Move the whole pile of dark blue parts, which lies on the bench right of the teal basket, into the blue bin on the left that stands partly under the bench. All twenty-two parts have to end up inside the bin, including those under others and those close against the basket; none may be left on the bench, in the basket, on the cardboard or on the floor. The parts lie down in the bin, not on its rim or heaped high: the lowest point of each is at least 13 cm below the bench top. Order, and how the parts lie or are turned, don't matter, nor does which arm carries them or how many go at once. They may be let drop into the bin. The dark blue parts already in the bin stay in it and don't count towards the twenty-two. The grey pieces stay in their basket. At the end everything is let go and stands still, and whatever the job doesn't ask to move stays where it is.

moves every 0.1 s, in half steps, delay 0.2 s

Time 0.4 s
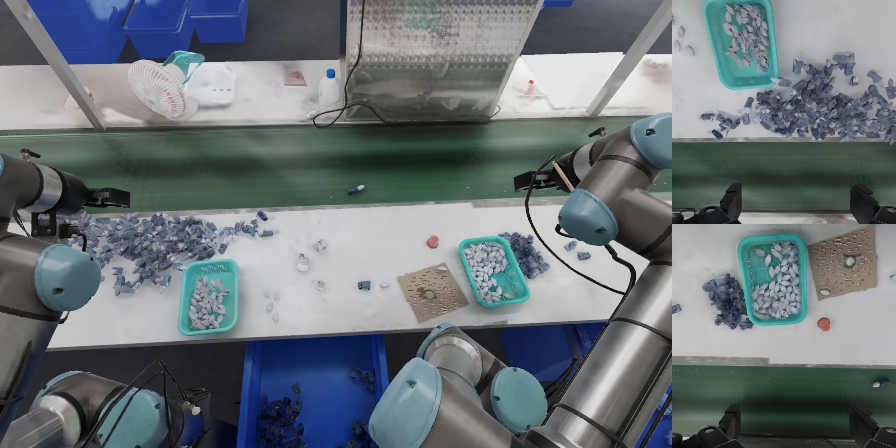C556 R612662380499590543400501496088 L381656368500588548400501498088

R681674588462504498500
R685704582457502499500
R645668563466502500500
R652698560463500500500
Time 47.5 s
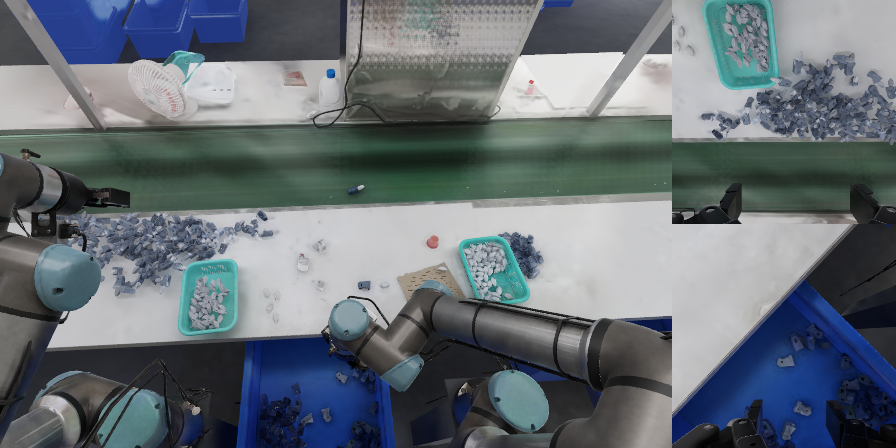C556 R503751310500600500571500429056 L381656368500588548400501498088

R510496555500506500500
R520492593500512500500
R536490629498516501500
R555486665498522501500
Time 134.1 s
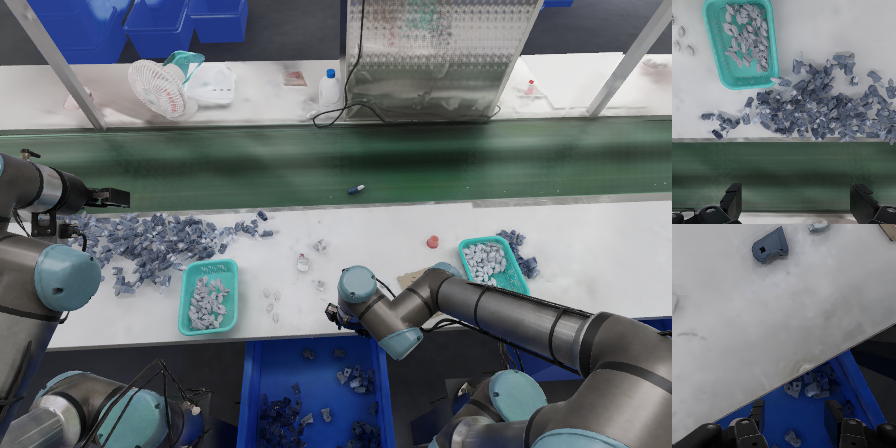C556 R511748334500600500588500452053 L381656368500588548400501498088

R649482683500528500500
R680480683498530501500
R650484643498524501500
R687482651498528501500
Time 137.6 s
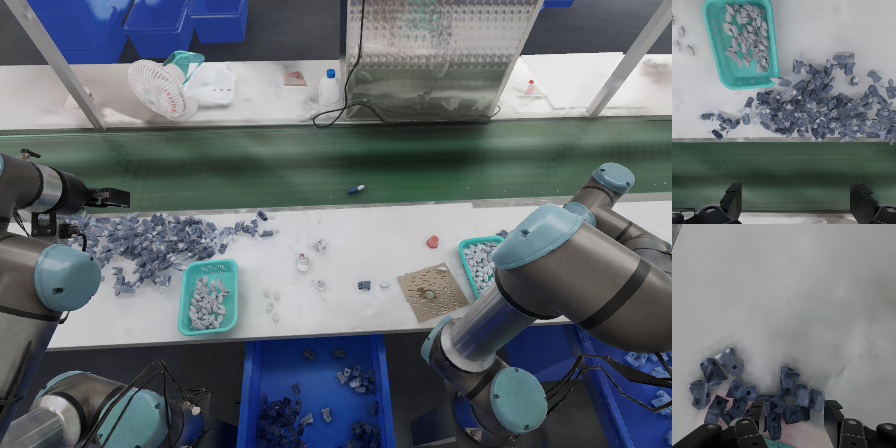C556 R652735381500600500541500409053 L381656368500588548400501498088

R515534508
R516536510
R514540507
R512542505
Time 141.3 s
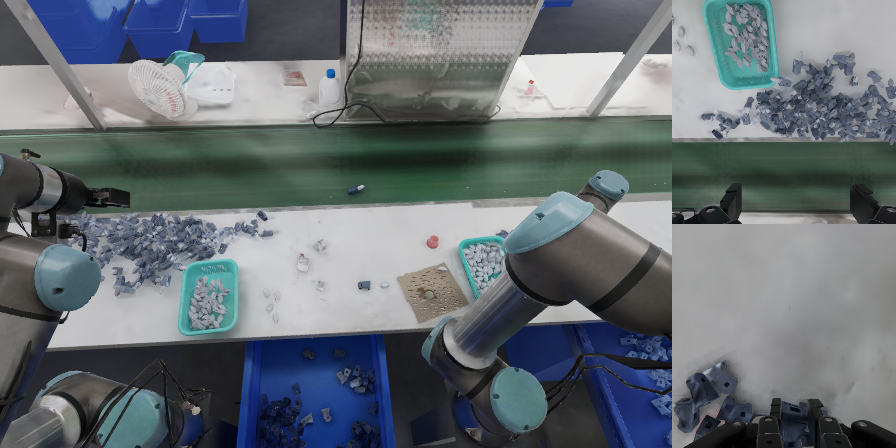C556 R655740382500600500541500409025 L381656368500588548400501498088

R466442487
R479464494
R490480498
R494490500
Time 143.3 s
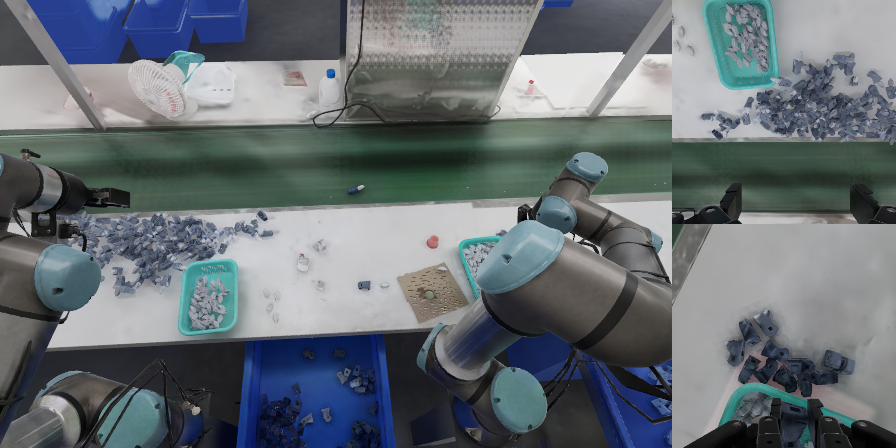C556 R630732387500600500550500414025 L381656368500588548400501498088

R261530505500466500490
R239532482500462500490
R289526479500470500490
R260530457500464500490
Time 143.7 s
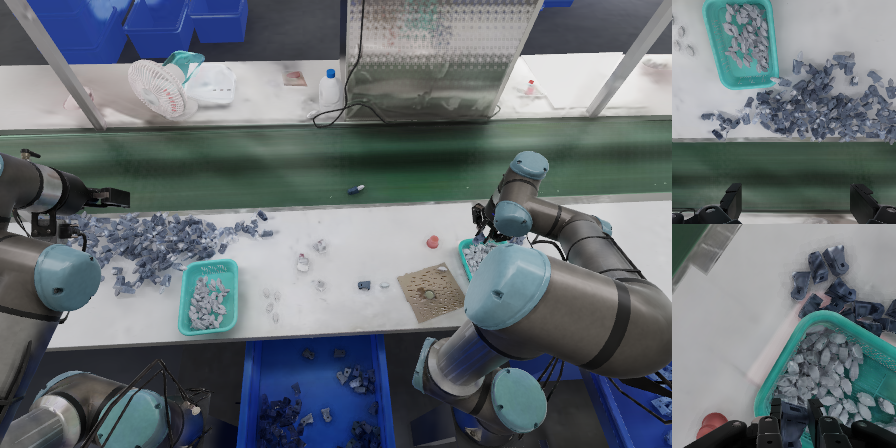C556 R601735390500600500563500422025 L381656368500588548400501498088

R239534429500460500490
R290528437500466500490
R267532406500462500490
R258534374500458500490
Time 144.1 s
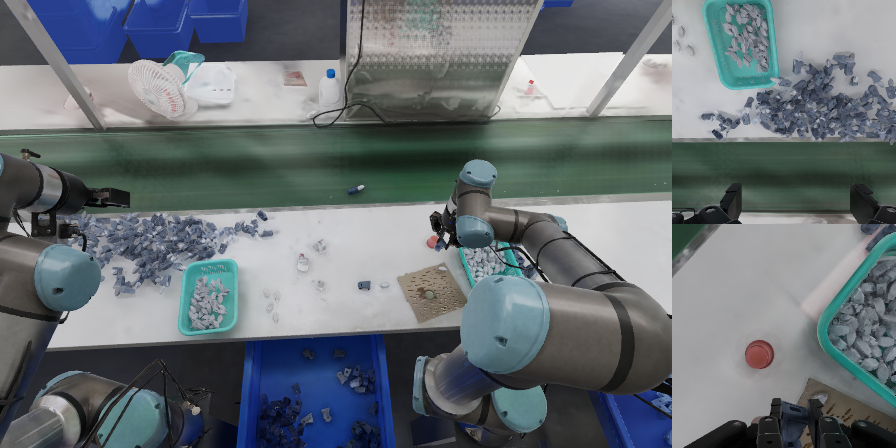C556 R571739385500600500574500433025 L381656368500588548400501498088

R308528393500466500490
R297530362500462500490
R300532334500458500490
R344526362500466500490
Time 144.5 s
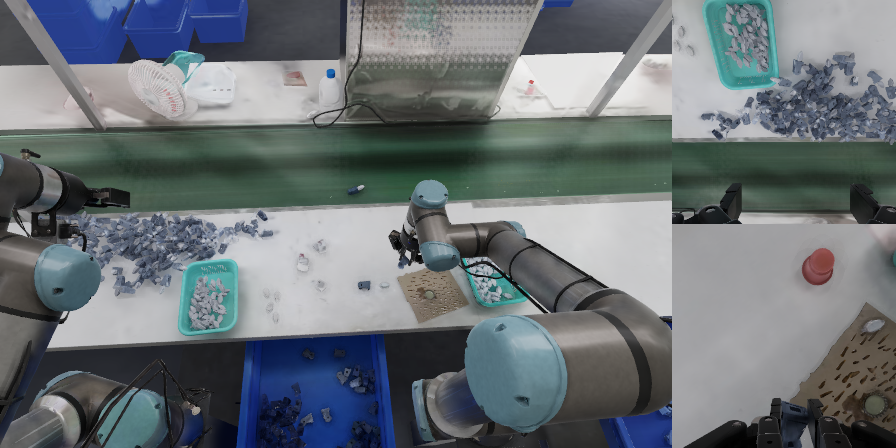C556 R545743373500600500583500445025 L381656368500588548400501498088

R342528335499464498490
R351530317499462498490
R357532293499460498490
R371532282500458500490
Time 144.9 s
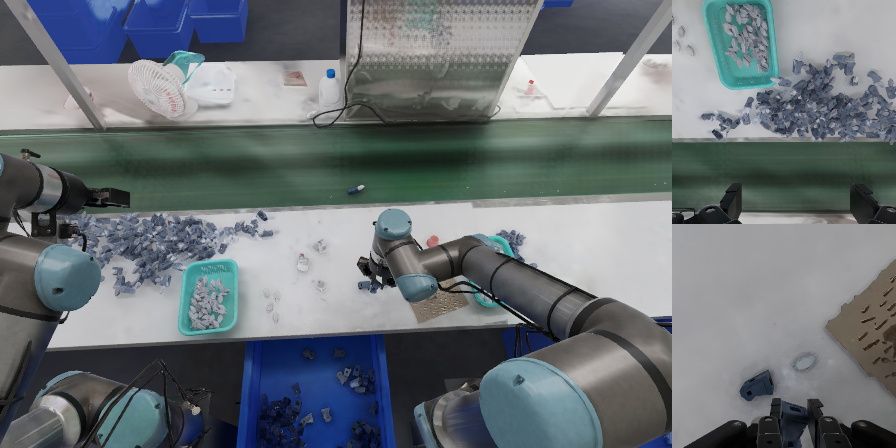C556 R525746355500600500591500458025 L381656368500588548400501498088

R391530283500460500490
R416528298500464500490
R437524323500468500490
R457520356500474500490
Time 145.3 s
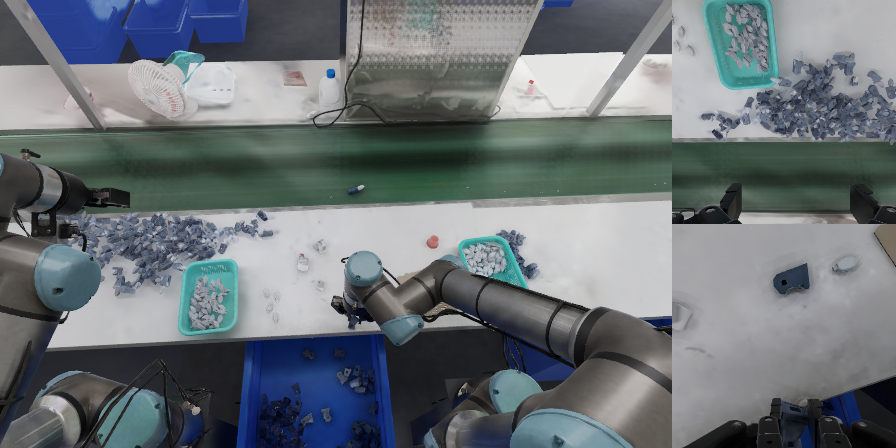C556 R509749329500600500597500474025 L381656368500588548400501498088

R474514394500482500490
R486510431500488500490
R493506461500494500490
R498504479
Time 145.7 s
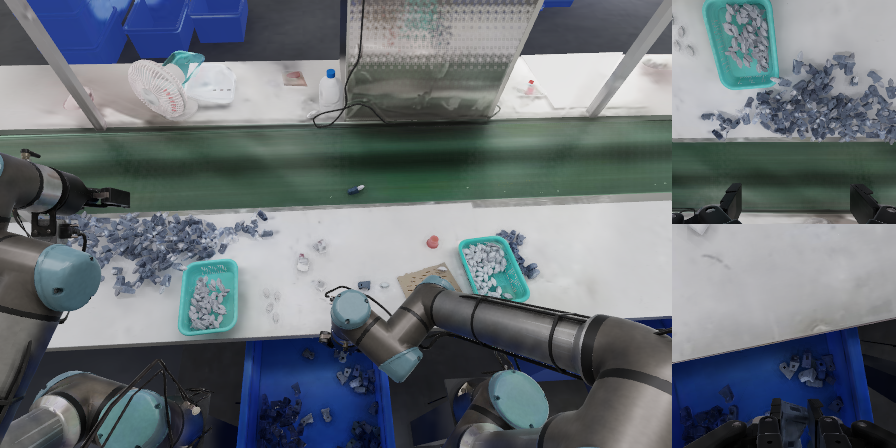C556 R504752313500600500599500484025 L381656368500588548400501498088

R499502490
R500502494
hold
hold
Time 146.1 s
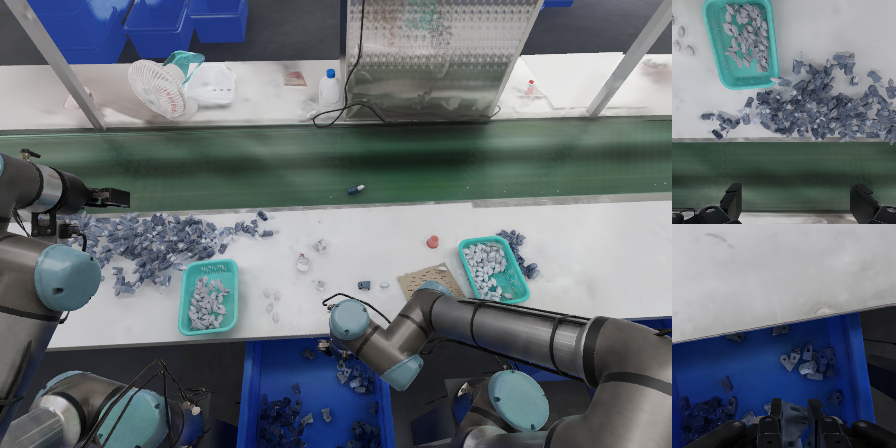C556 R503752311500600500599500485025 L381656368500588548400501498088

hold
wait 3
R500494500500500500531
R500488500500500500531
R500490500500500500531
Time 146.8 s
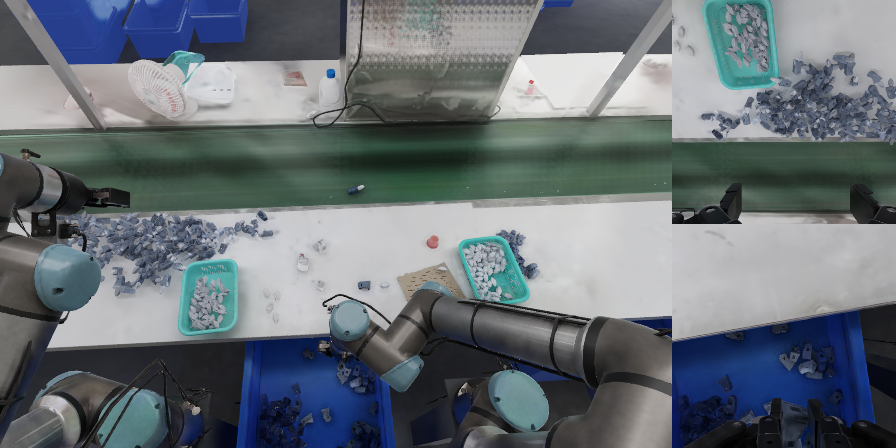C556 R503752310500600500599500485025 L381656368500588548400501498088

R498490501500500500531
R500494503500500500521
R498496501500500500506
hold
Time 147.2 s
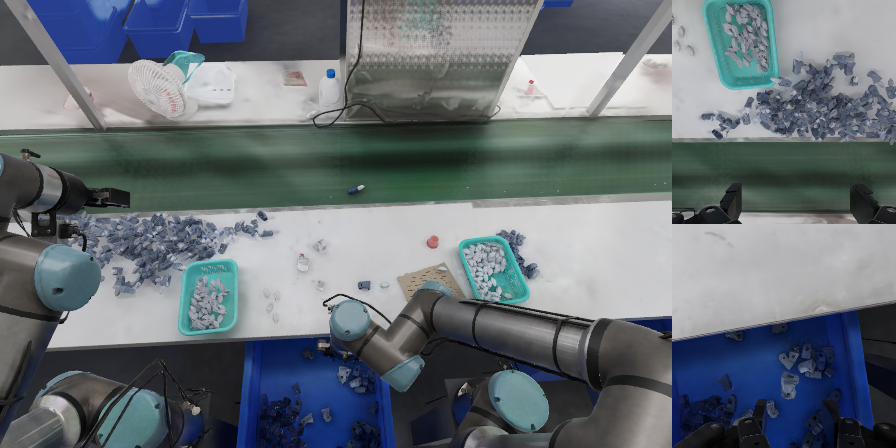C556 R504751310500600500599500485056 L381656368500588548400501498088

hold
hold
R501498507
R505498525500506500500
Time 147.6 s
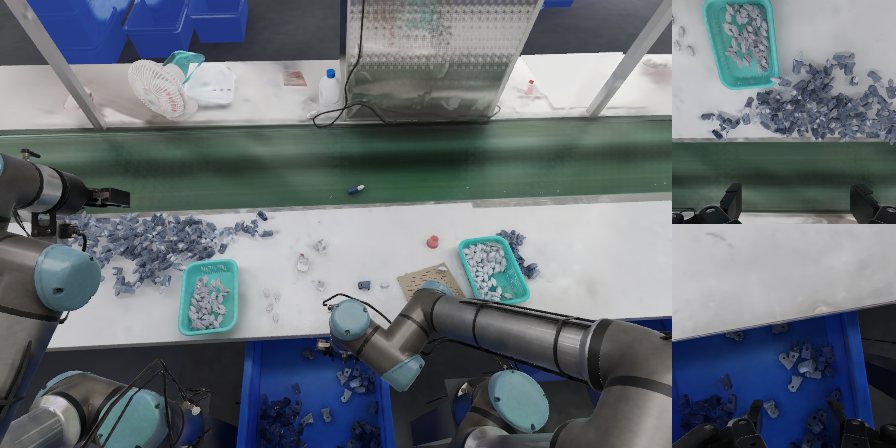C556 R504751310500600500599500485056 L381656368500588548400501498088

R514496551500512500500
R527492585500522500500
R542490619500532500500
R562488652500542500500
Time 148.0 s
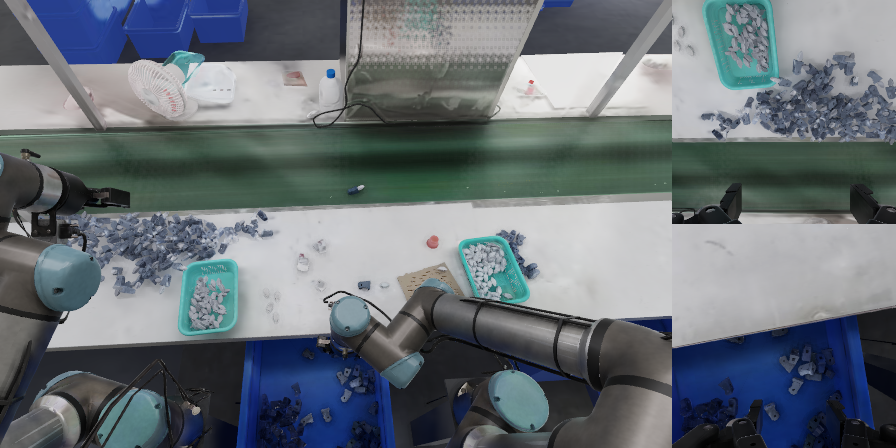C556 R504750314500600500598500482056 L381656368500588548400501498088

R588484679500550500500
R615482701499558498500
R648480716497566500500
R623484668497552500500
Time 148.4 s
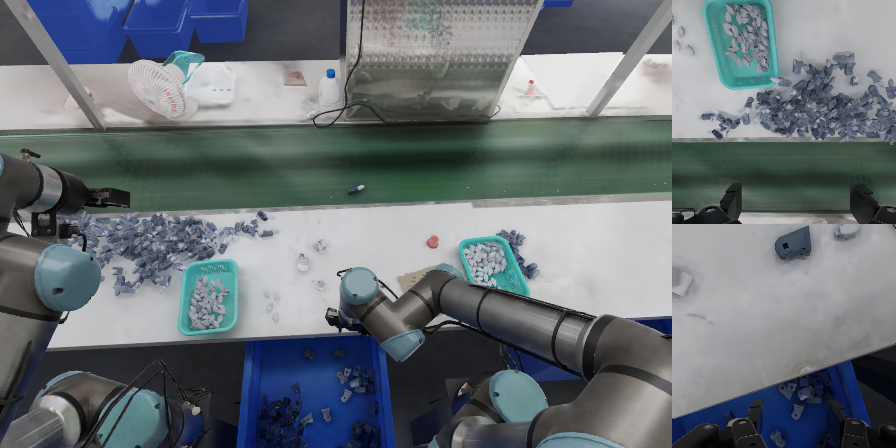C556 R512748333500600501594500465056 L381656368500588548400501498088

R650482669498556501500
R680482667500560500500
R721478675500568500500
R686482636500556500500
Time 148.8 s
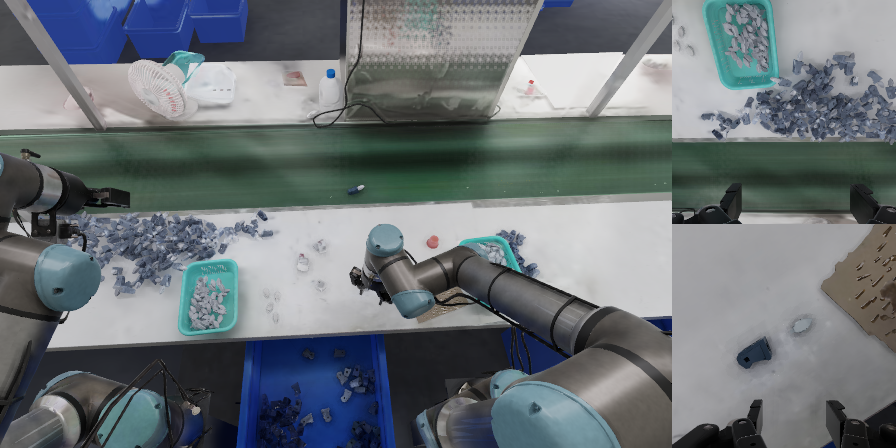C556 R529746355500600500583500444056 L381656368500588548400501498088

R716480629500560500500
R743480614500564500500
R698484586500552500500
R729482576500558500500
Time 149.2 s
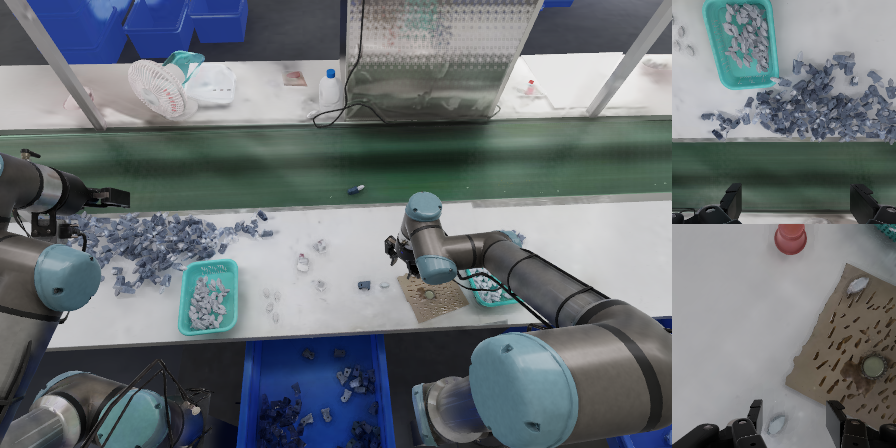C556 R553743373500600500566500425056 L381656368500588548400501498088

R755480560500560500500
R705484542498548501500
R732482527498554501500
R745482508498556501500
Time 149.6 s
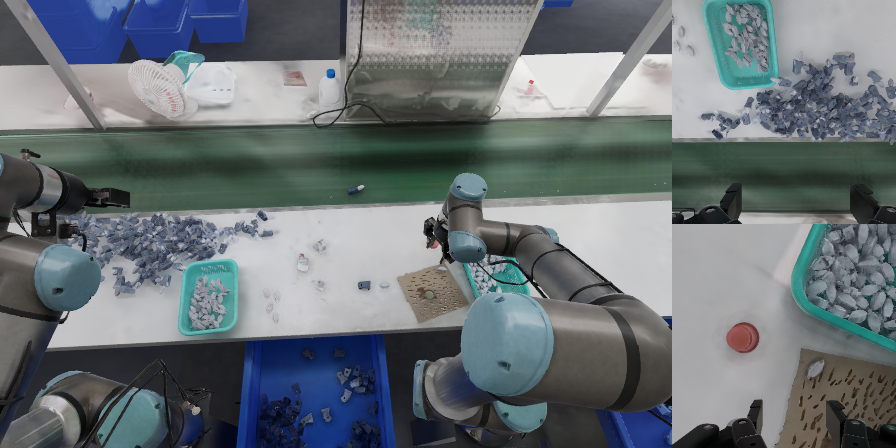C556 R581741383500600500545500411056 L381656368500588548400501498088

R765480491500560500500
R711486487500548500500
R710486470500548500500
R698486459500546500500
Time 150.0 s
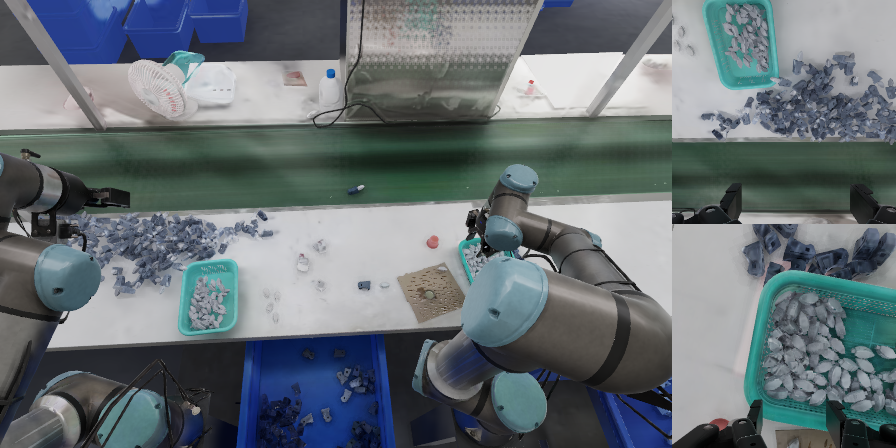C556 R610738384500600500524500403056 L381656368500588548400501498088

R693486447498544501500
R679486443498542501500
R649490445498534501500
R612492456500526500500
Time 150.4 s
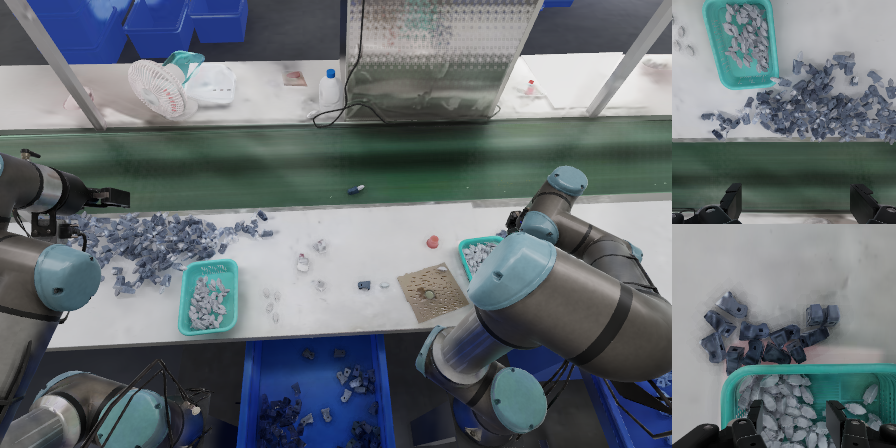C556 R633736379500600500506500400056 L381656368500588548400501498088

R571496469500516500500
R541500481500510500500
R521502490
R509502495
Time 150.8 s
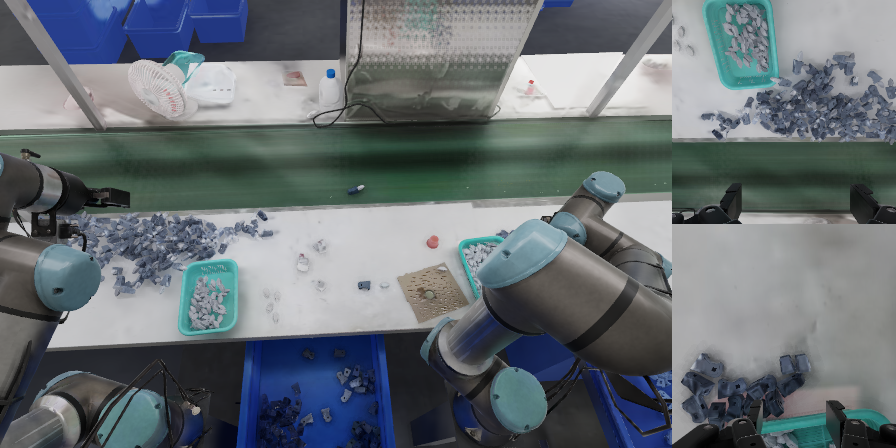C556 R646735374500600500496500400056 L381656368500588548400501498088

R505502496
hold
hold
hold
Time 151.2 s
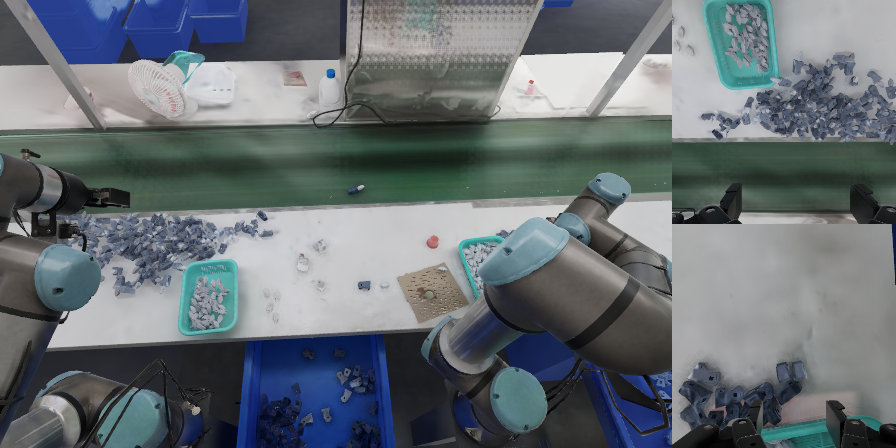C556 R647735374500600500494500400056 L381656368500588548400501498088

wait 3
R506510500
R510518499
R516528500
R520534499
R518538500
R517540499
R513542500
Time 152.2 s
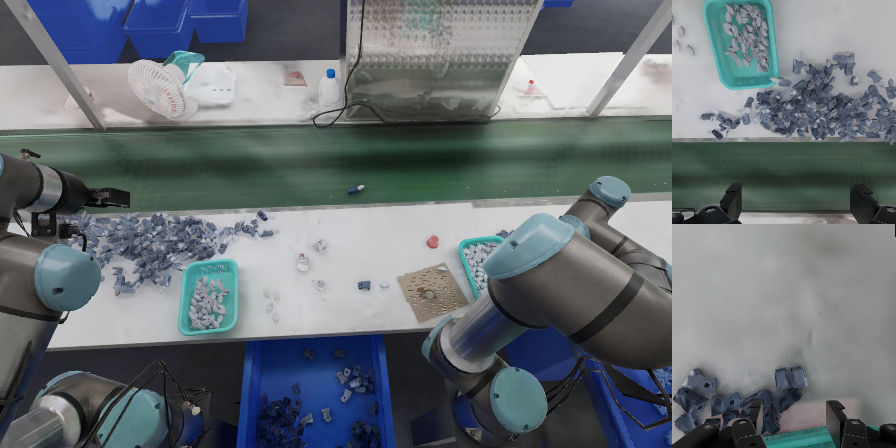C556 R649739374500600500494500400056 L381656368500588548400501498088

R507542499
R504544499
R503544500
R500544500
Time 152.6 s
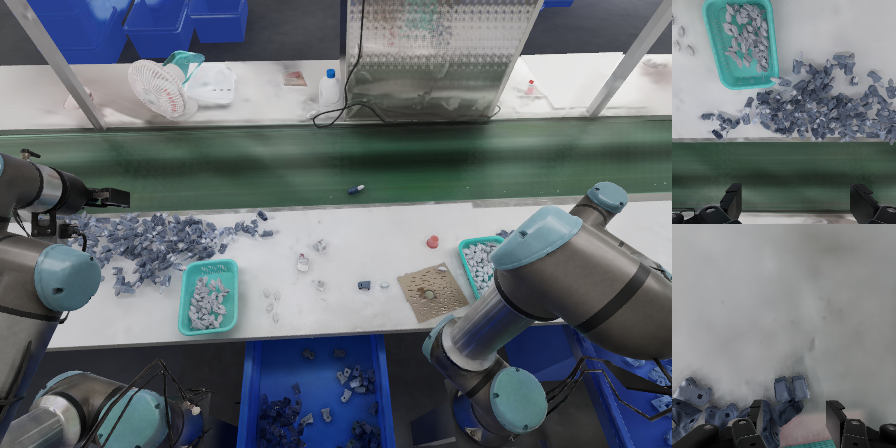C556 R650744373500600500494500400056 L381656368500588548400501498088

R500544500
R500544500
R500544500
R500544500
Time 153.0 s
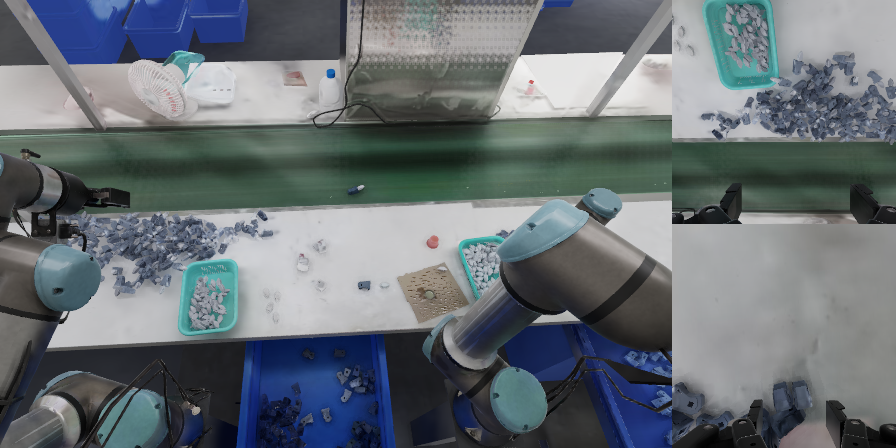C556 R650749373500600500494500400056 L381656368500588548400501498088

R501544502
R501544502
R501544502
R500538500
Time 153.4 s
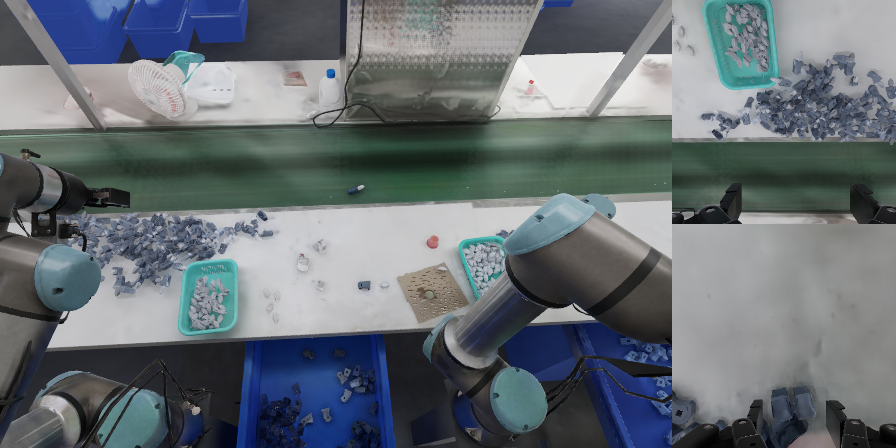C556 R650754373500600500494500400056 L381656368500588548400501498088

R500532500
R500522500500498500460
R500514500500498500460
R500506500500498500460
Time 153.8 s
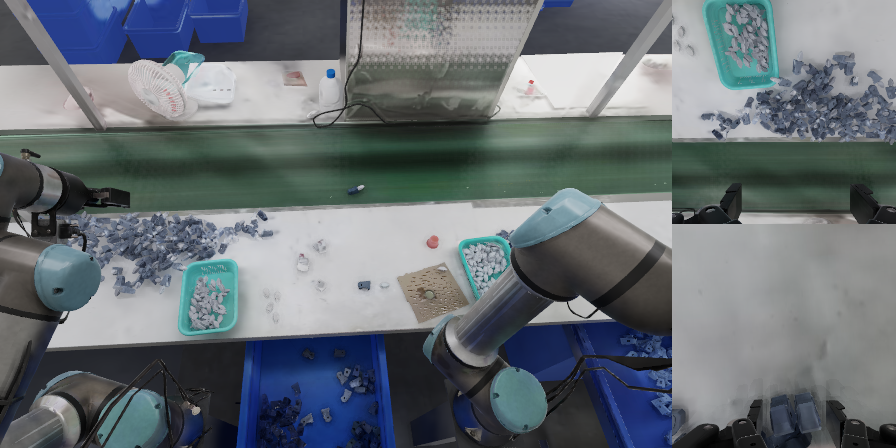C556 R650759373500600500494500400056 L381656368500588548400501498088

hold
R500500500500500500461
R500500500500500500463
R500500500500500500463
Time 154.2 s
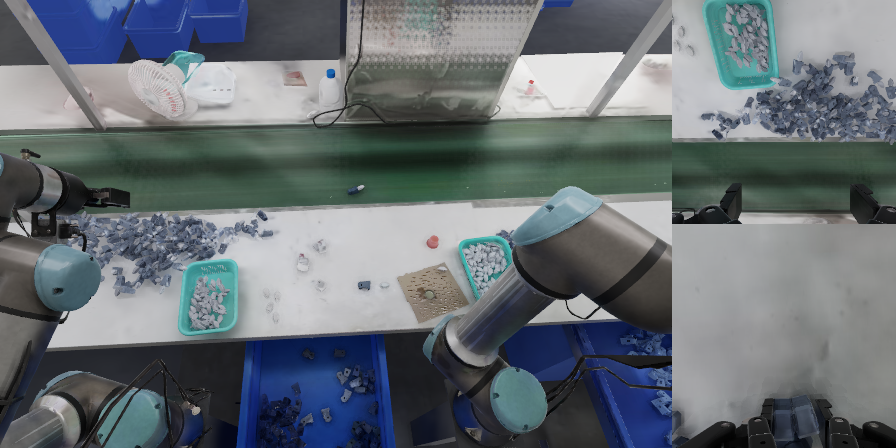C556 R650760373500600500495500400038 L381656368500588548400501498088

R500500500500500500463
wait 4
R500452500
R500406500
R501360502
R503328503
R501358502
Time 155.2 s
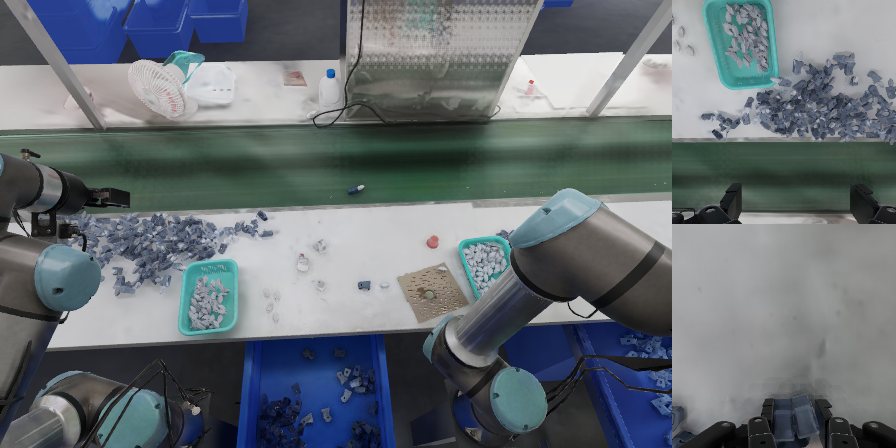C556 R650754373499600500495500400038 L381656368500588548400501498088

R477372501
R452386502
R453416503
R461440504
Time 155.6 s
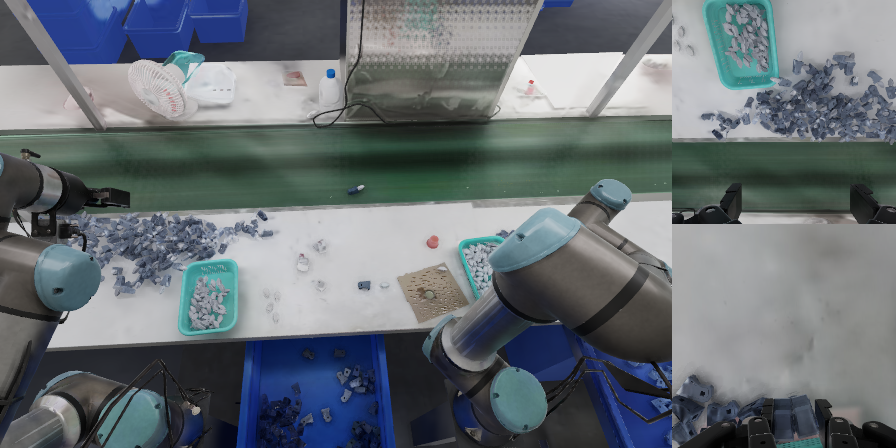C556 R649737373499600500495500400038 L381656368500588548400501498088

R476464502
R488480502
R494488502
R497492503
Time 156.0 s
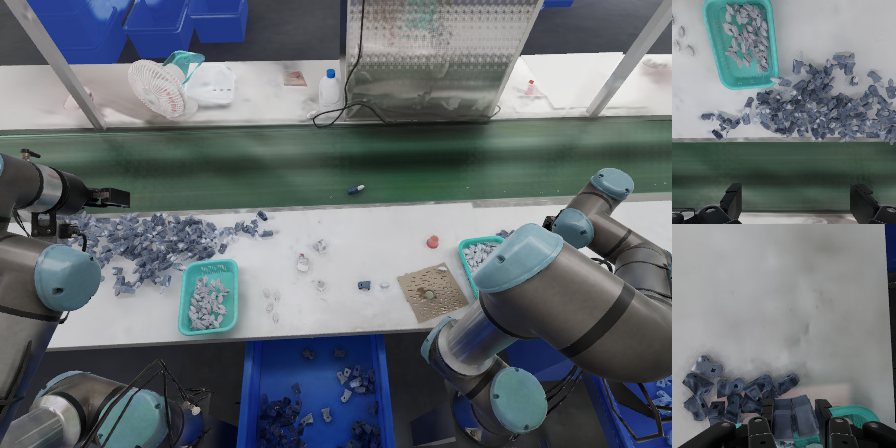C556 R645731373499600500495500400038 L381656368500588548400501498088

R498494501
R501496502
hold
hold
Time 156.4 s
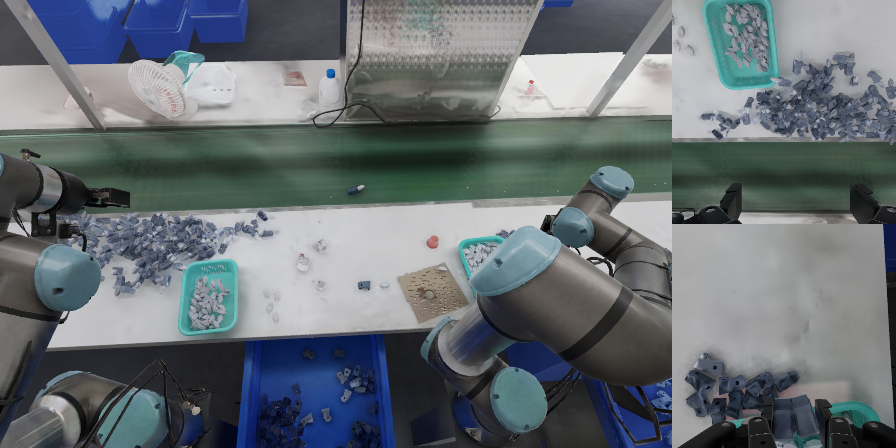C556 R644730374499600500495500400038 L381656368500588548400501498088

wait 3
R494504502
R475506511500494500490
R444510524500486500490
R405516536500478500490
R363522545500468500490
R321526551500458500490
